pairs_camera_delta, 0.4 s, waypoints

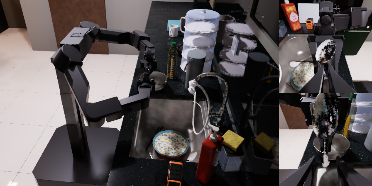R 47 -71 1473, 11 -43 90, 99 7 -9, 39. L 48 -106 1464, -11 79 -61, -99 -7 9, 7. Camera 932, 0 -83 -56

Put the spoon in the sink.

R: position x=-1 y=+1 z=+3 rotation rx=-0.7 ry=-0.1 rz=+0.0 grip=-39 | L: grip=-7
